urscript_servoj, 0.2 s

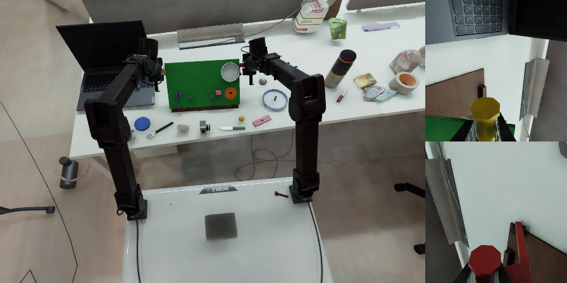R joints 11 123 100 -20 1 100, 578 -176 111, 70 15 -70, -71 3 -70, 18. L joints -15 116 102 -36 -9 -98, 538 200 157, 64 -3 -76, 76 -2 65, 19. Camera -198 31 886, 46 -3 -89, -10 -100 -2
servoj([0.1996, 2.1487, 1.7461, -0.3458, 0.0111, 1.7385]) # right
rq_move(203) # right
servoj([-0.2593, 2.0221, 1.7875, -0.6226, -0.1626, -1.7071]) # left
rq_move(201) # left

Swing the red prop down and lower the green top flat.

servoj([0.1996, 2.1469, 1.7455, -0.3335, 0.0121, 1.7402]) # right
rq_move(255) # right
servoj([-0.2647, 1.9753, 1.7555, -0.6460, -0.1649, -1.7101]) # left
rq_move(254) # left
